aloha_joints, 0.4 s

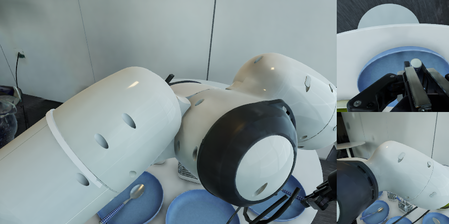R joints -34 65 -18 -62 39 109 -128, 558 -444 73, 9 37 -93, -92 39 6, 15. Camera 10 -251 710, 73 33 -60, 41 -91 0
[-0.590, 1.130, -0.317, -1.085, 0.680, 1.897, -2.233, 0.17]

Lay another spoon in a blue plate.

[-0.600, 1.189, -0.316, -1.015, 0.678, 1.870, -2.194, 0.00]
